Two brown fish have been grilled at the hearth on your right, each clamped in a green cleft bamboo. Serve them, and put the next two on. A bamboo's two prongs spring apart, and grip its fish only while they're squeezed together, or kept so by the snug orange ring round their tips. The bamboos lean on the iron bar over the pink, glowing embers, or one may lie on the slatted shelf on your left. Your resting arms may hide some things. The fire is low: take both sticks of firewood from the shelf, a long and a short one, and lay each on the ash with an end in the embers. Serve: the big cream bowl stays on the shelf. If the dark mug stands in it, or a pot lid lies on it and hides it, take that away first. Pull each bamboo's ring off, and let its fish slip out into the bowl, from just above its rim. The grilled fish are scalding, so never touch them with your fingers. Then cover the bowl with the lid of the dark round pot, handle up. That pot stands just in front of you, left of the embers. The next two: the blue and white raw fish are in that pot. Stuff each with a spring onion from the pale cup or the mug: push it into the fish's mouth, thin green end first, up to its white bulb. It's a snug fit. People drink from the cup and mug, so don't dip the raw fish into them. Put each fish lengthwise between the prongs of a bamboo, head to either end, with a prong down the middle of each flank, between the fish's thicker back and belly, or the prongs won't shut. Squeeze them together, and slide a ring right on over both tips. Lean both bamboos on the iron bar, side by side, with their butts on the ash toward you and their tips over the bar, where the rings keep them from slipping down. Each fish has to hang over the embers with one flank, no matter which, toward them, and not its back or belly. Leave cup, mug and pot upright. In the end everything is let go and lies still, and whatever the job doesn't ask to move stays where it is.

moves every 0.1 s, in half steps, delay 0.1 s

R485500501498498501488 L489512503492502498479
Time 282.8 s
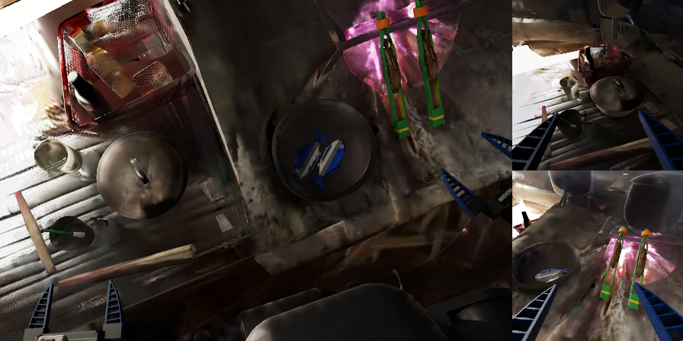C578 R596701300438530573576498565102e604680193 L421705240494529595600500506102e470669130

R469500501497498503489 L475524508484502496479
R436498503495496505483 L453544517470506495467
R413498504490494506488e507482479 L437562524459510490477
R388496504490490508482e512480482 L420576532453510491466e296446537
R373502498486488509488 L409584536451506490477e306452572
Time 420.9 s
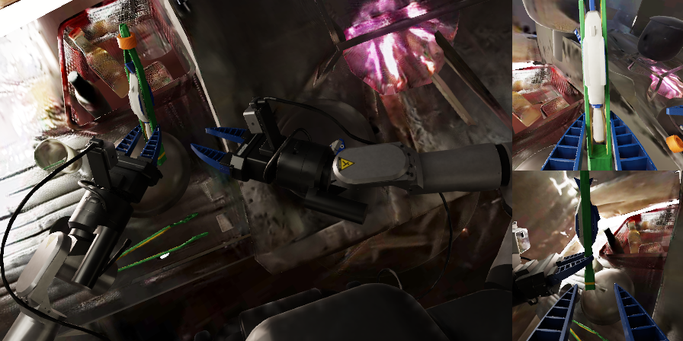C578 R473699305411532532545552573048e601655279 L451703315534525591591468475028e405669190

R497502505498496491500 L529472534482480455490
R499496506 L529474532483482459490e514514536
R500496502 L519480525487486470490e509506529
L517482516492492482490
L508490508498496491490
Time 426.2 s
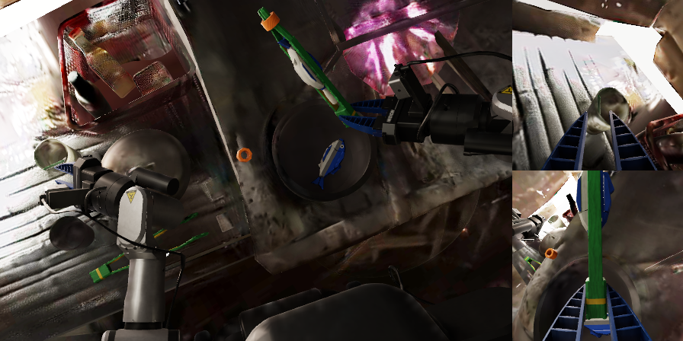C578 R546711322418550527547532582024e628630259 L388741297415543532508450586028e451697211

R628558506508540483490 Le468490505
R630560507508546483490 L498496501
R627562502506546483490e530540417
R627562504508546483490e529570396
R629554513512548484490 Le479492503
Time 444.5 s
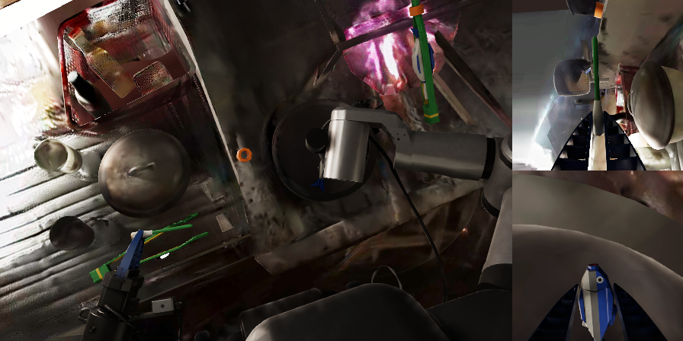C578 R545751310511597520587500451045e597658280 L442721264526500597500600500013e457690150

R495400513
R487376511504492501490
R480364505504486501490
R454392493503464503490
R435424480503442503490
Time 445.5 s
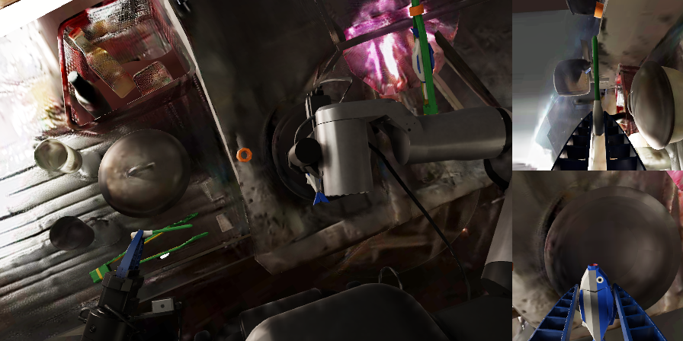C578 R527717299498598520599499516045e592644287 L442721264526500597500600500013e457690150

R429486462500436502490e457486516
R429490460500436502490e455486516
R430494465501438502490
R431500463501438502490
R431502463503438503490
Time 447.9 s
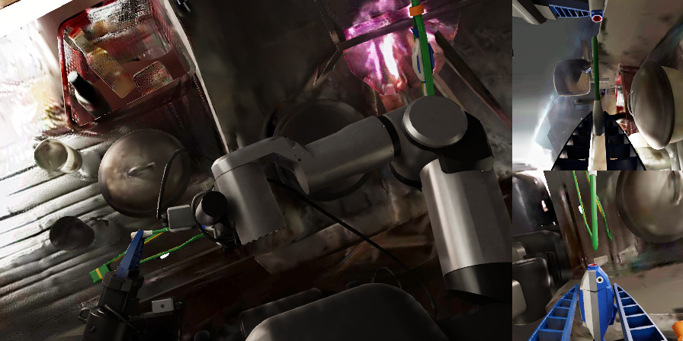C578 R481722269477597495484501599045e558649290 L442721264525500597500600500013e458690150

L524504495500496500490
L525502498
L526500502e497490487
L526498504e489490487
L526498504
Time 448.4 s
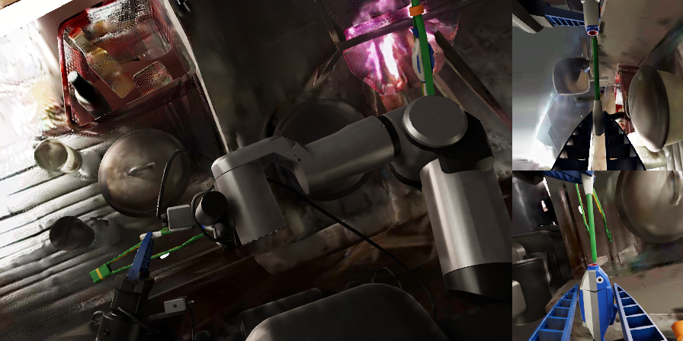C578 R481722269477597496484501599045e558649290 L447722264522500598500600500013e462689148

L522498503
L512500503
L506500501
hold
hold
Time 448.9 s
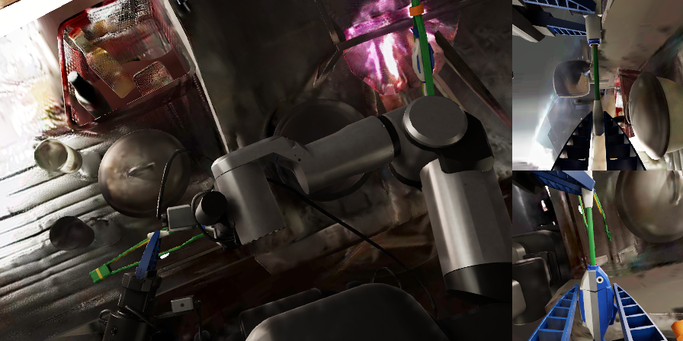C578 R481722269477597496484501599045e558649290 L450722264523500597500600500013e462688147

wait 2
R492500498 L510500502
R484500496 L518500502
R479500495 L522500503
R477500494 L524500504
R474500496 L526500504e494494492
R474502496 L526500504e492494492
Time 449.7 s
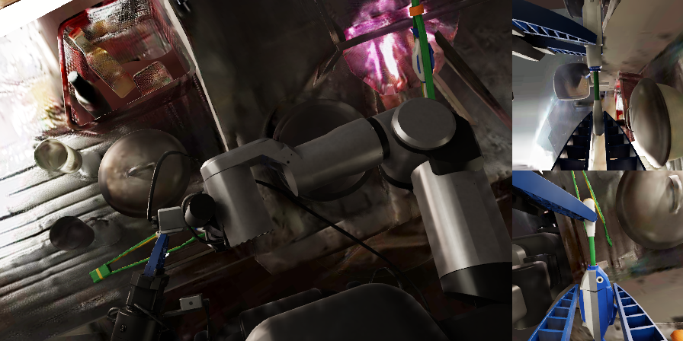C578 R477722268477597496484501599045e554649289 L455722265523500597500600501013e464688147

R479502495 L524500502
R481500493 L522500503
R490500498 L512500503
L504500499
L504500499
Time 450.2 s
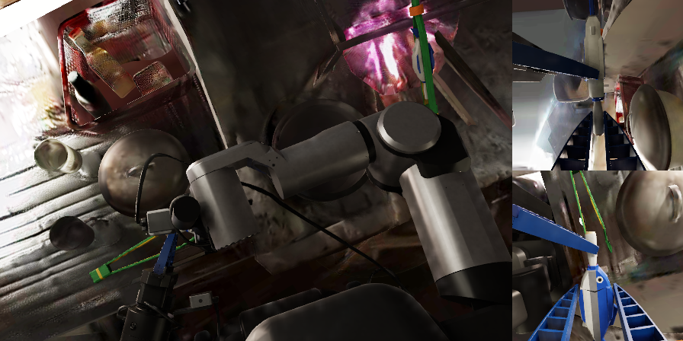C578 R473722268477597496484501599045e550649288 L459722266522500597500600500013e464687146

L504500499
L504500499
L504500499
L504500499
L504500499
L504500499500500500521
L504500499500500500521
L502498500500500500516
hold
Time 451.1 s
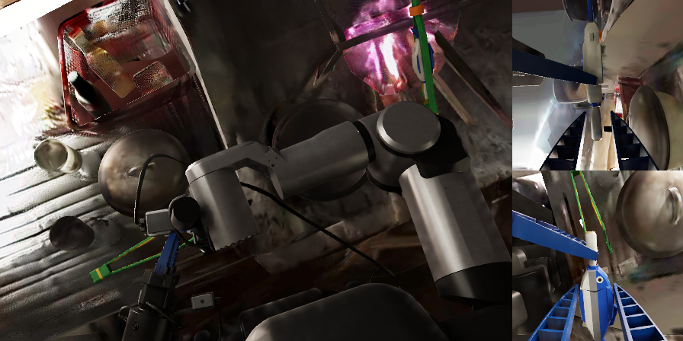C578 R472722267477597496483501599045e549649288 L460722266523500597500600500031e465687146

hold
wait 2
L491500486
L482500471
L462506452487504495500
L448510442475508492500
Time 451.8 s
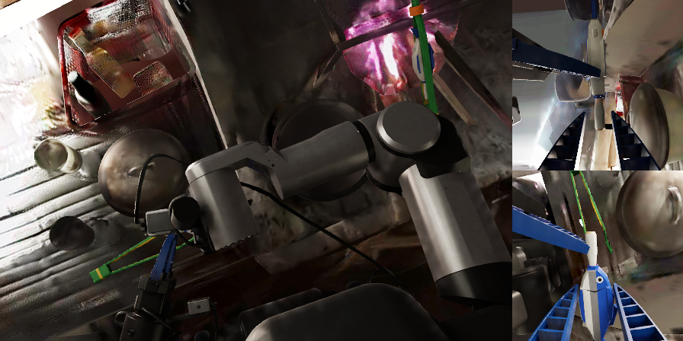C578 R472722268477597496483500599045e549649288 L457722262523501597501600499033e461684144

L447512456458512488509
L454514477445516482509
L461510482444520484511
L463512483444522484507
L461512484443522482508
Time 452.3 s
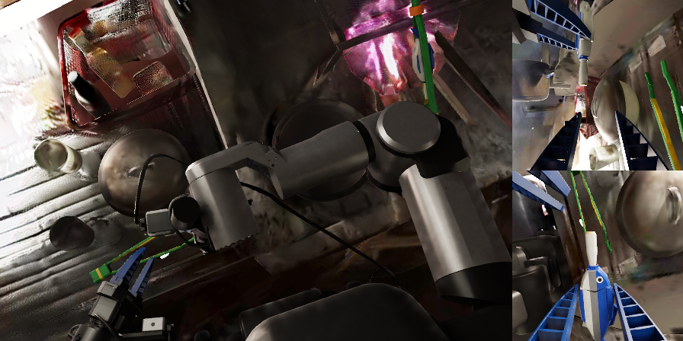C578 R472722268477597496483500599045e549649288 L444725253537537585514588456045e429664140

L458512486442522484505
L448520483442516486500
L443524482439510487500
L433538480440496494500
L422550481442486502500
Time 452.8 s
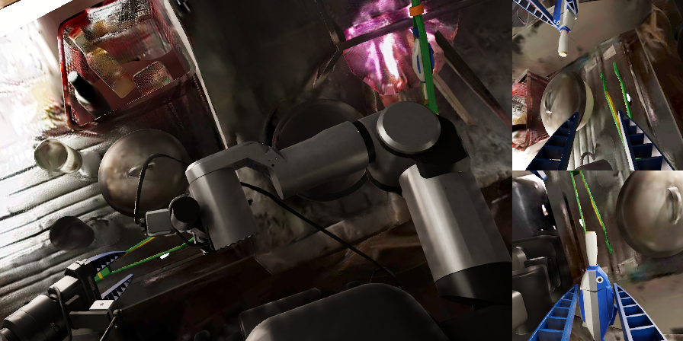C578 R472722268477597496483500599045e549649288 L432731248554567550520548415051e400640164

L421562479446476510500
L416566482450470519500
L424566482456468520500
L431562485462470520500
L451546488472478514500
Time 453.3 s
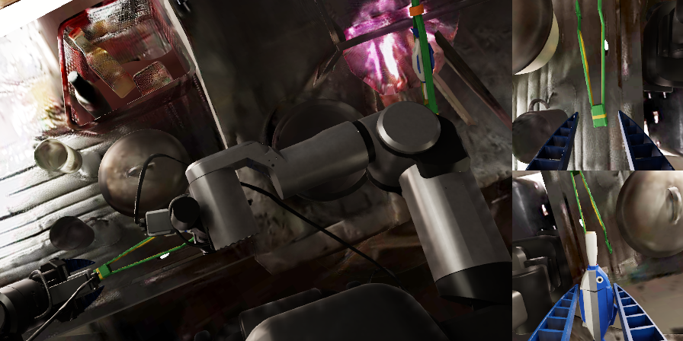C578 R472722268477597496483500599045e549649288 L412748241536590524542508409051e396638177

L466530496481486510500
L484514500490492506500
L496504501
hold
hold
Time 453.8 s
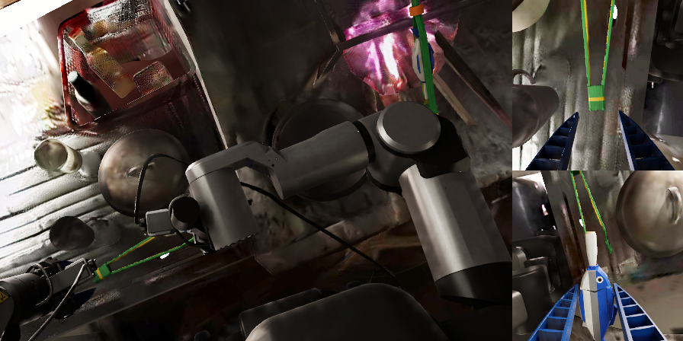C578 R472722268477597496483500599045e549649288 L406753240528595516550500414051e396642181

hold
L503516505500498500500
L505534512502494500500
L511554513
L516564512500496500500
L516554510
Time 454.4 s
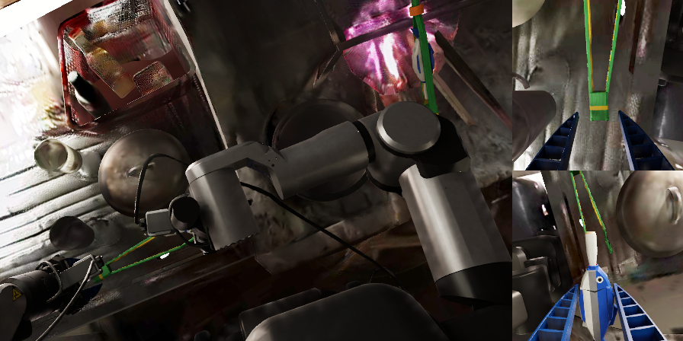C578 R472722268477597496483500599045e550649288 L407761242527595517553501415051e397648183

L513542507
L505522505500500500460
L502508500500500500460
L498500501500500500463
L498500500500500500473
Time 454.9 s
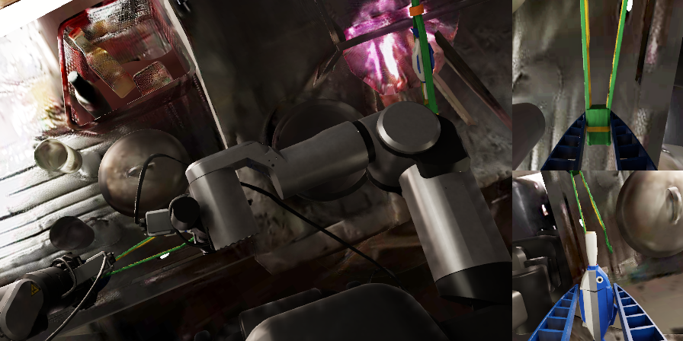C578 R472722268477597496483500599045e550649288 L410768243527595517553500415028e399655185

L498500500500500500473
L498500500500500500473
hold
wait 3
L500484500
L500468500
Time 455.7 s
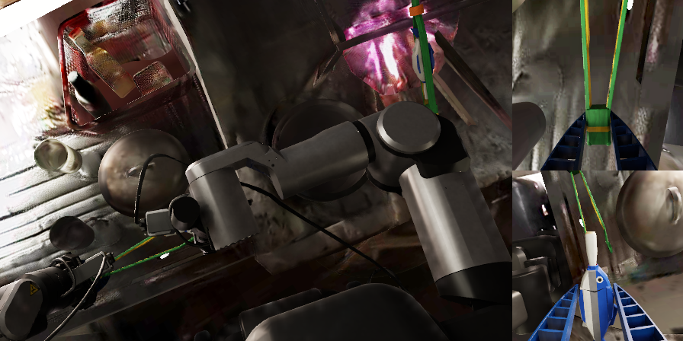C578 R472722268477597496483500599045e550649288 L410768243527595517553500415028e398653184

L497438495507502504490
L499416487513506507490
L495412468528516519490
L494418455545522527490
L501424436544524529490
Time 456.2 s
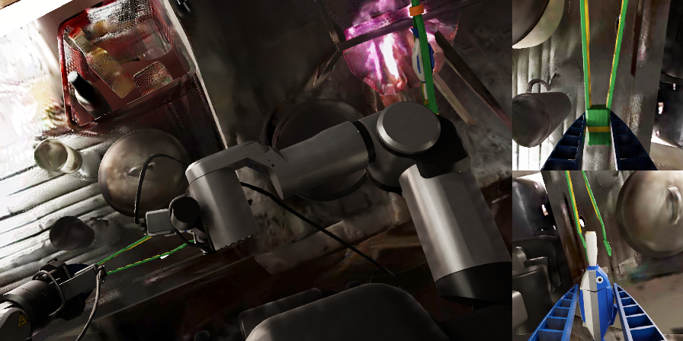C578 R472722268477597496483500599045e550649288 L408750241519592533546522414028e396635177

L500428432542522529490
L501428436545522527490
L499428436545520527490
L493434453545520525490
L482440471548518522490
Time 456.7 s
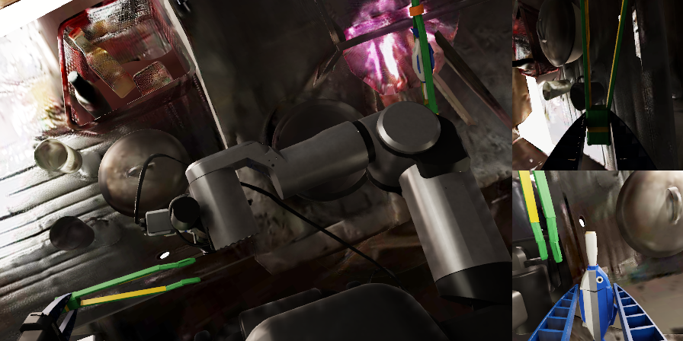C578 R472722268477597496483500599045e550649288 L407729229507572569516568428028e399615172

L466450504553516517490
L458458529555514511490
L445470565556512505490
L435480591557510502490
L436482596553508501490
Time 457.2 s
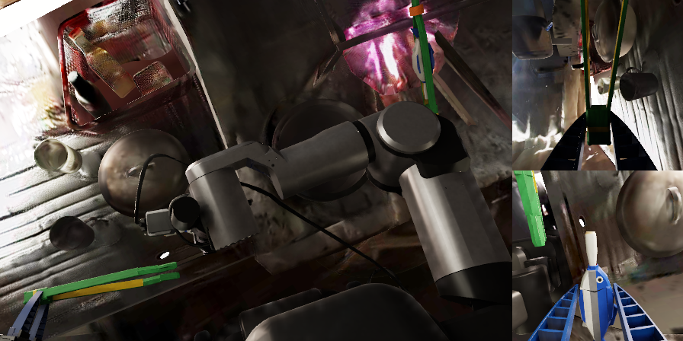C578 R472722268477597496483500599045e550649288 L396718237512531594500595469028e399632167

L444486587546508499490
L460490564533506500490
L472492547522502501490
L488496524510502500490
L498496510
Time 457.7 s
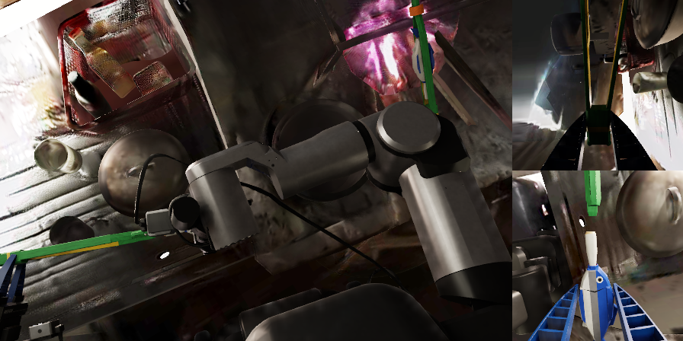C578 R472722268477597496483500599045e549649288 L385715253517501599500600499028e402658170

hold
hold
hold
R488500499500502500490 L517500504
R478498499500504500490 L534502506
R459496498502504500490 L558504508
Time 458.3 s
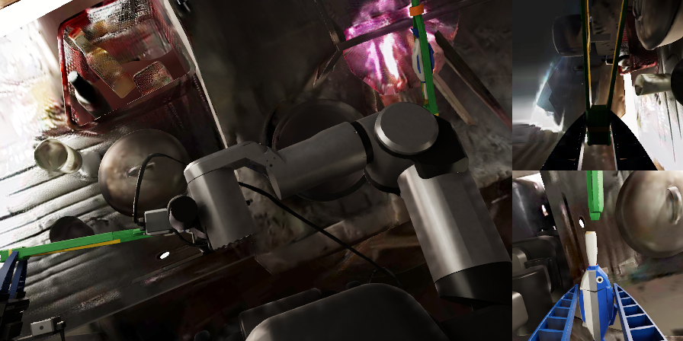C578 R471723267477597496485501599045e548649287 L387715254517500598499600500028e403659171

R445494497502506500490 L575504512
R440494494 L587504513
R442496492 L587504513
R454496493 L581506513
R465496493 L573508512
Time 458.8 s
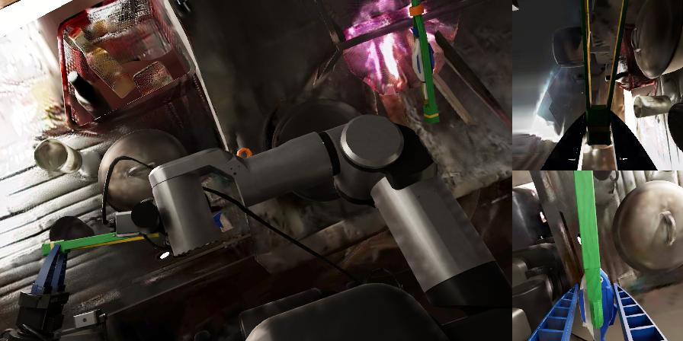C578 R459722266477597497488500599045e537649283 L407717258517501598499600500028e403656167

R480496497 L566508510
R490496498 L560510508
R496496499 L553508509
R497496497e499482504 L551508508
R496498499e499480506 L543506508
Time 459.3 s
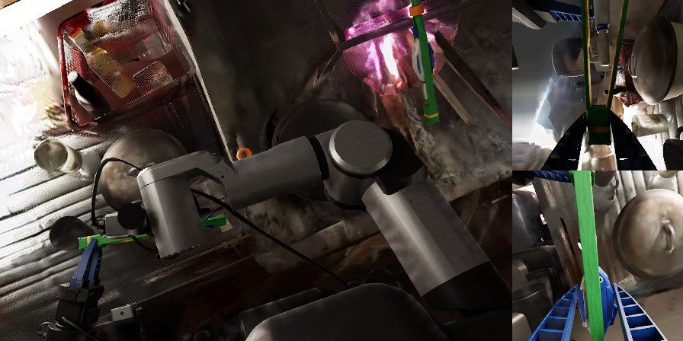C578 R455722265477597497488501599045e534648281 L422719260518501598499600500028e405659165

R501498506 L537506507
L520502503
L506500499
Le506504491
Le506504493
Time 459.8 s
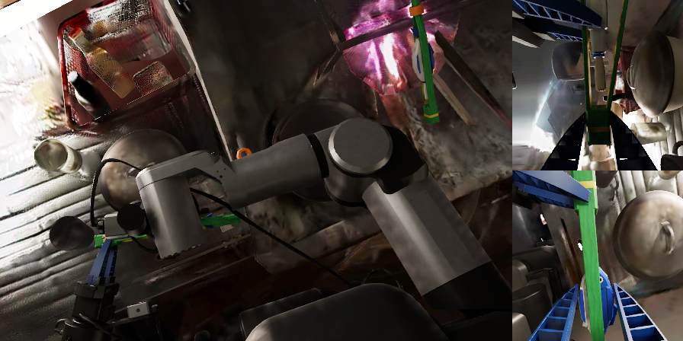C578 R455722266477597497488500599045e533646282 L428720261518500598500600500028e406662164

hold
hold
hold
hold
R500498500
R500494498500498500490
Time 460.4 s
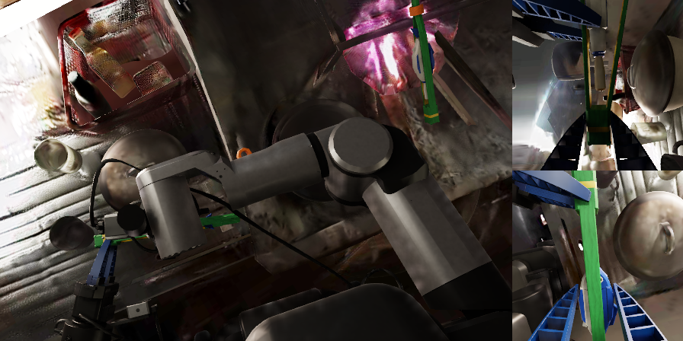C578 R455722266477597497488500599045e533646282 L428720261517500599500600500028e407662164

R500496498 L500500500500502500528
L500500500500500500528
L500500500500500500523
L500500500500500500505
hold
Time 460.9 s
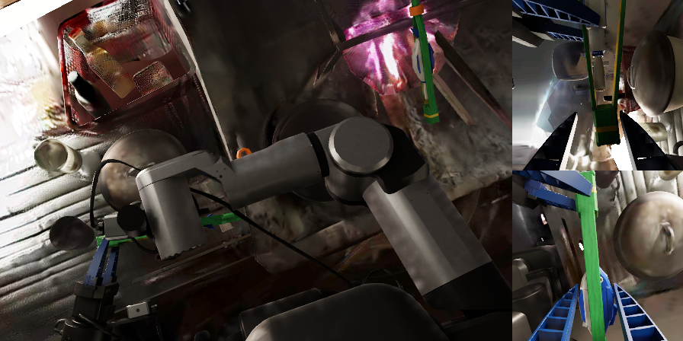C578 R455721265477597497487500599045e533645282 L428720261517500598500600500055e407662163

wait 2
L516502504
L529504507
L548506514
L560508517
Re499484504 L554506513
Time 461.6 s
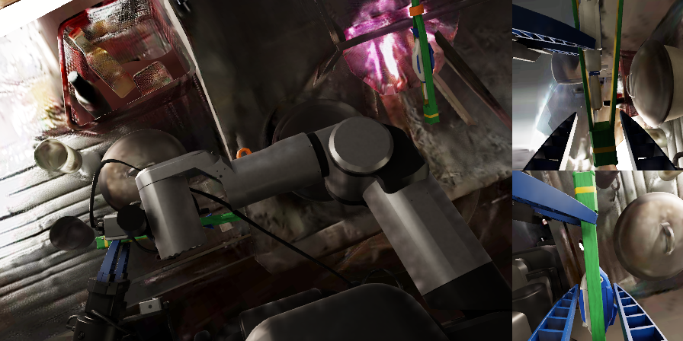C578 R455721265477597497487500599045e533645282 L435721263518500598499600500055e408665163

Re499482504 L543506510
R501500506 L521500505500498498470
L508492500500498498470
L500492498500500500460
L498494500500500500470
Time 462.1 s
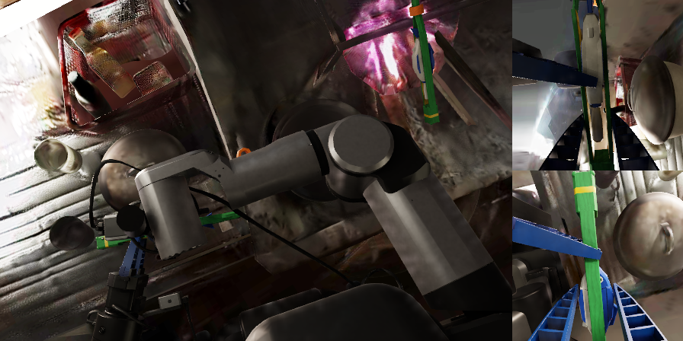C578 R455721265477597497487500599045e533643282 L443721265517500599500600500029e411669163

L498496500500500500473
L500496500500500500473
L500498500500500500473
hold
hold
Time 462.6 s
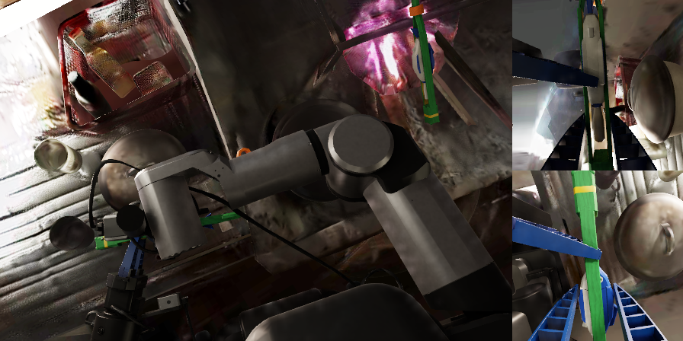C578 R455721265477597497487500599045e533643282 L442721265517500599500600500028e411668162

hold
R500500500500500500518
R500500500500500500518
R500500500500500500516
hold
hold
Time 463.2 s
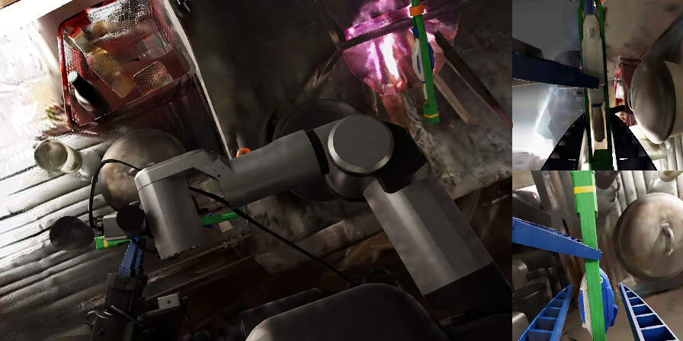C578 R455721265477597497487500599062e533643282 L442720265517500599500600500028e411668162

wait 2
R504486501
R508470502
R522446511501502506500
R534430521502502511500
R561442548506506524494
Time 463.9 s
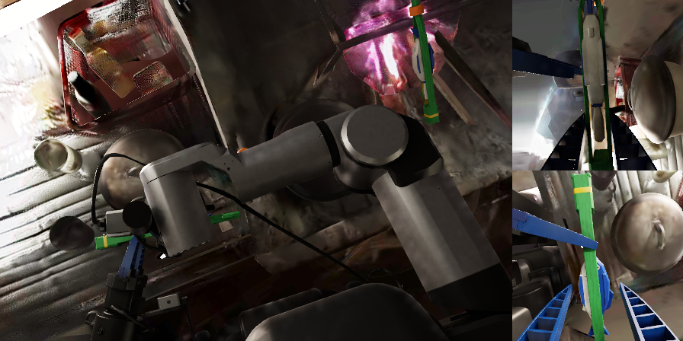C578 R459714267475597497488500599062e540640285 L442720265517500599500600500028e410668163

R580456569509510537494
R601482576507512539491 L500496510500504492490
R601490574507514541494 L498494518500508484490
R602512572505514538492 L495490536503514470490
R602530572505514538494 L495488548505520456490
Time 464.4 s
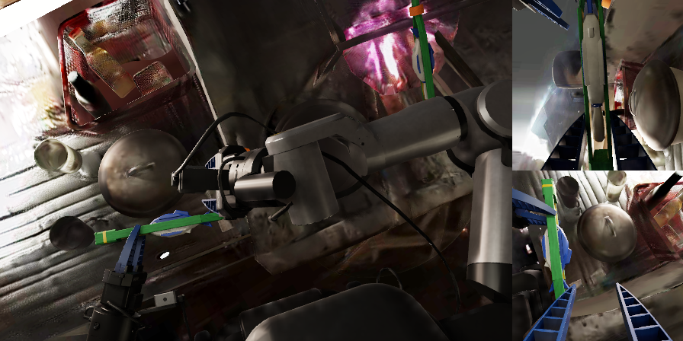C578 R478705286443582509500489599051e580640291 L442719267521498598511599500028e409667166

R594540564505514532500e649526427 L494484567497524452490
R582542553502512525500e610518430 L495484573487526452490
R557532536502508519500 L492480574470526462490
R544526529502508511500 L491484570455526475490
R520512511501504506500 L493478562454524487490
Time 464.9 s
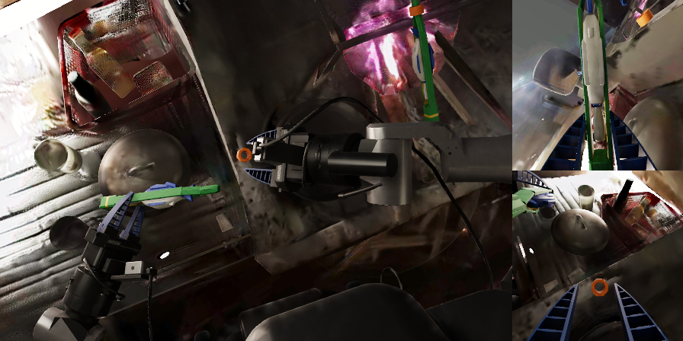C578 R496712301426564519512486598047e611644277 L440716283540501592549584477028e403664181

R507506504 L495482556454522493490
L496486540466516496490
L497486530480512499490
L499496514490506500490
L496498507
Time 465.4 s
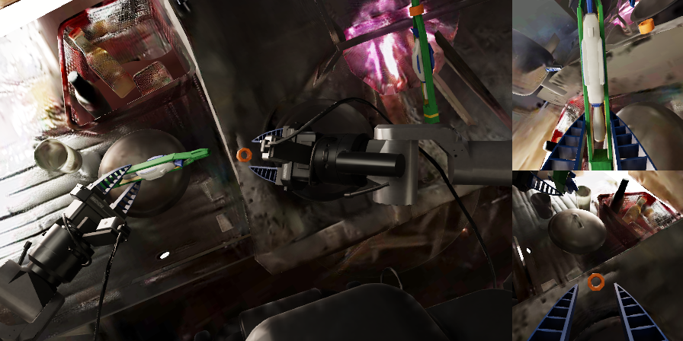C578 R498713302425563520514486598047e613644275 L440713294554525580550568446028e397648192

hold
hold
hold
R493512502
R486524505
R482538506
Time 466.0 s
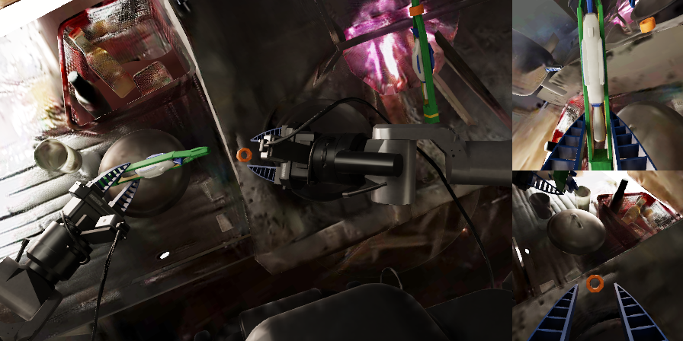C578 R497714302425563520514485598047e612646275 L439713294554526580549568445028e397647193

R478546505
R481542504
R483534502
R491520502498500500460
R498508500498500500460
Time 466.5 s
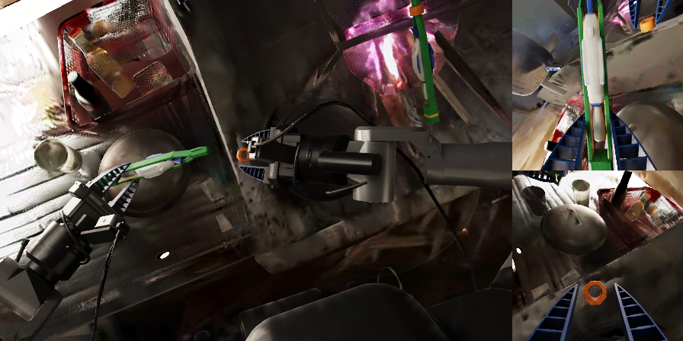C578 R492723304425563520514486598039e607653276 L439713294554526580549568445028e397647193

R500500500500500500467
R498498500500500500473
R499500498500500500473
R499500498500500500473
hold
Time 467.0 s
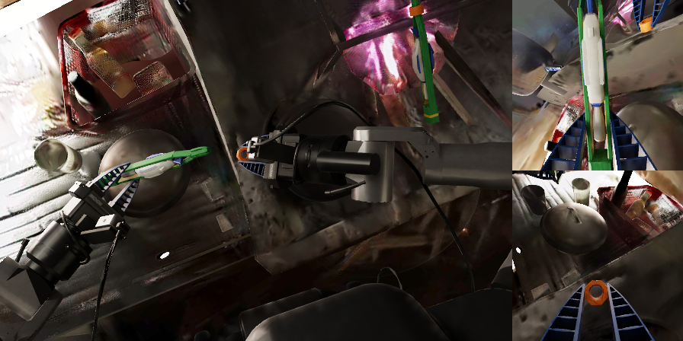C578 R492723304425563520514486598027e607654276 L439713294554526580549568445028e397647193

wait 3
R500486500
R500470500
R500442502501498513490
R498422501502496527490
R502420499500496541490
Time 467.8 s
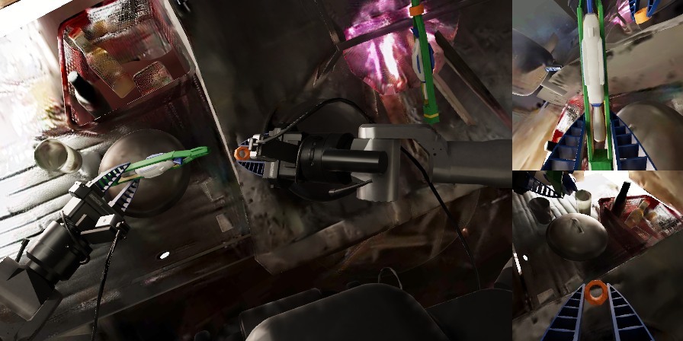C578 R491715303420558518514488598027e609650276 L439713294554526580549568445028e397647193

R505424495499496553490
R513418489489494547490
R515410481477492534490
R507402481478488513490
R504414476476484498490
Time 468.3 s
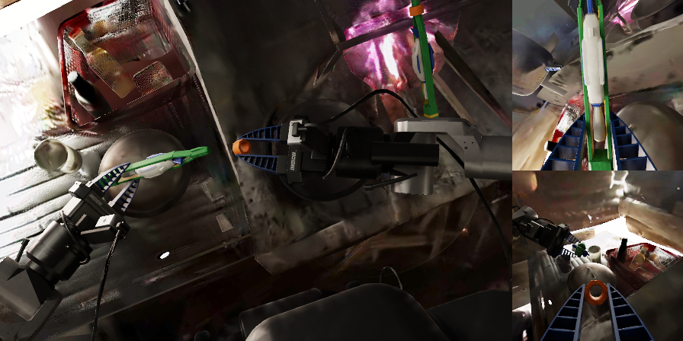C578 R492691299404525509511505599027e614637275 L439713294554526580549568445028e397647193

R502432484484486496490
R502454492493492496490
R503478497496496499490
R500490500
R501500504
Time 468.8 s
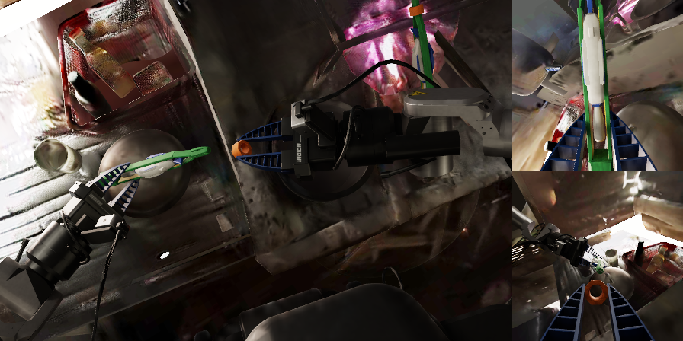C578 R492679295404527497502517598027e613621277 L439713294554526580549568445028e397647193

R501500504
hold
hold
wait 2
R494500501501502506490
R487502503501502515490
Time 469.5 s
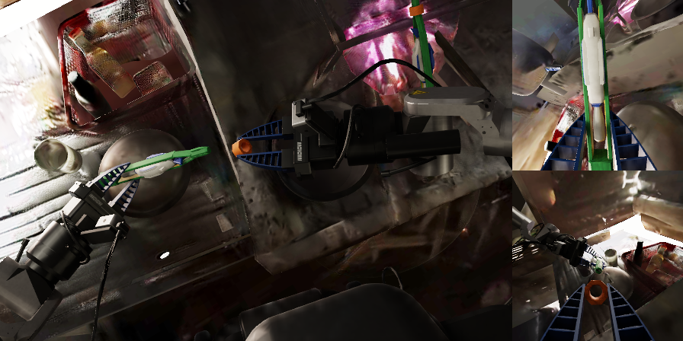C578 R492679296403526498502517599027e612623277 L439713294554526580549568445028e397647193

R475508502497504528490
R466510504499508539490
R465516502497508536490
R465518502496508532490
R471516501498506518490
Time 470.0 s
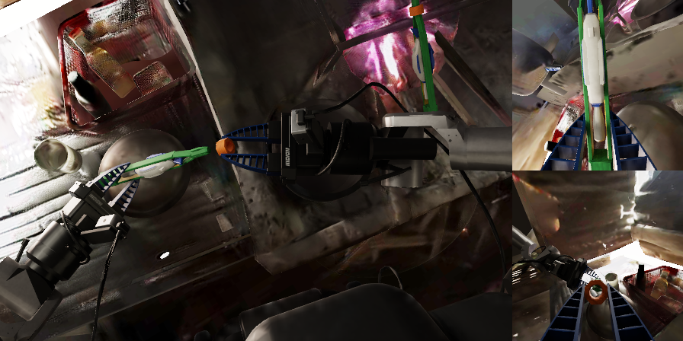C578 R484680296400498502502516599027e609640279 L439713294554526580549568445028e397647193

R478520499
R487508501
R496502501
hold
hold
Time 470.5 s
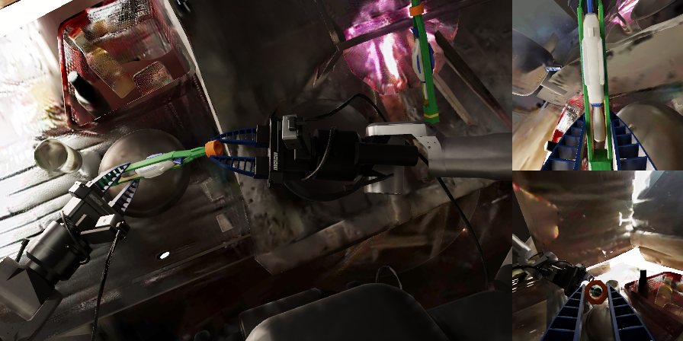C578 R480682296400493504503517599027e606648279 L439713294554526580549568445028e397647193

hold
R497506503
R495510505
R489510502
R486510499
R486510497
R488508499
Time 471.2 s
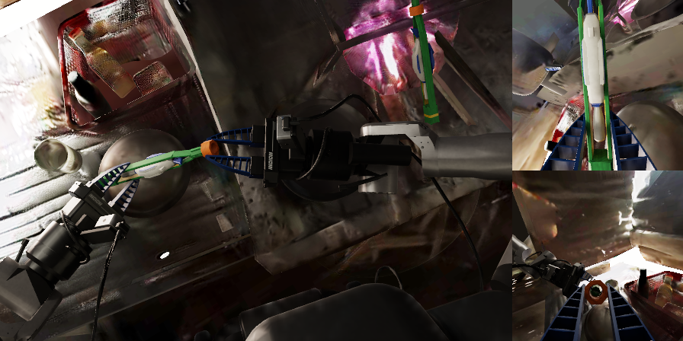C578 R478684297400494504503517599027e604650280 L439713294554526580549568445028e397647193

R494506501
hold
hold
hold
R490506498
R482512498
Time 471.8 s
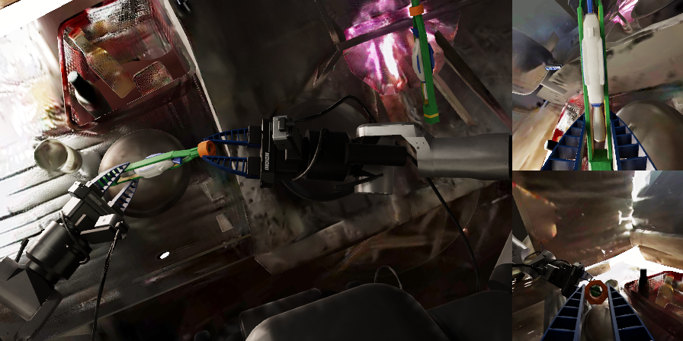C578 R476685297400493504503517599027e602652280 L439713294554526580549568445028e397647193

R476516496
R474516498
R476516498
R478514499
R486508497 L504498499
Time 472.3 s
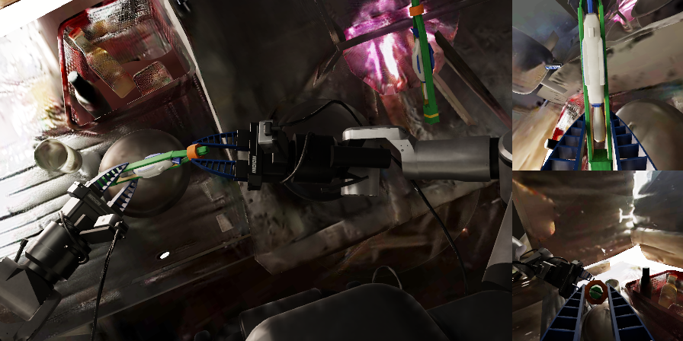C578 R471689296400493505503517599027e598656281 L438714294553527581549568445028e397647193

R493502496 L511494498
R495502495 L512492501
R495502495 L512492501
R497502495 L512492501
R497502495 L512492501
R497502495 L512492501
R497502495 L512492501
R497502495500498500522 L512492501
R497502495500498500522 L512492501
R497502497498498500518 L510494500
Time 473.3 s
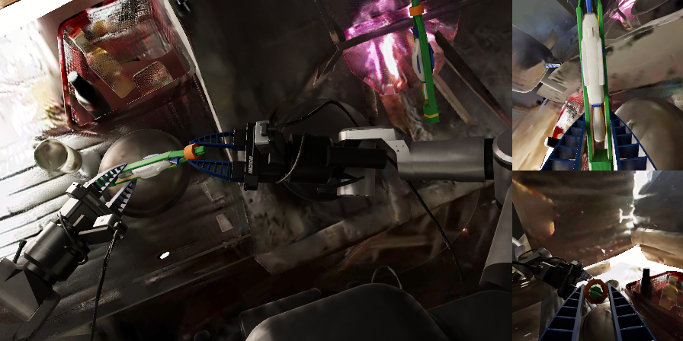C578 R470689296400493504503517599038e597657281 L439713294553526580549568445028e397647193

hold
hold
hold
hold
R514490501
R528480503
